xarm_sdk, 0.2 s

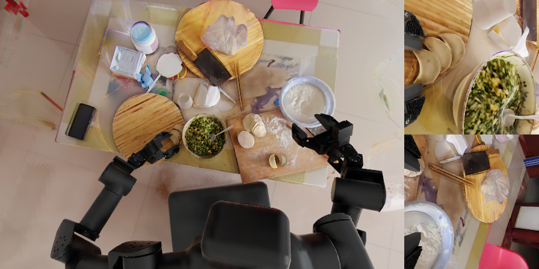R 372 -331 258, 78 21 -58, 26 -97 0, 82. L 380 188 23, 38 -62 -69, -87 -49 -3, 45. Camera 221 68 1149, 15 -2 -99, -13 -99 0
right.set_servo_cartesian([372.4, -330.9, 258.4, -179.8, -54.3, 15.0])
right.set_gripper_position(850)
left.set_servo_cartesian([379.7, 188.1, 23.5, -177.1, -46.6, -62.6])
left.set_gripper_position(467)

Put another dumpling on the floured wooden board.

left.set_servo_cartesian([377.5, 191.8, 32.2, -177.1, -46.6, -62.5])
left.set_gripper_position(446)
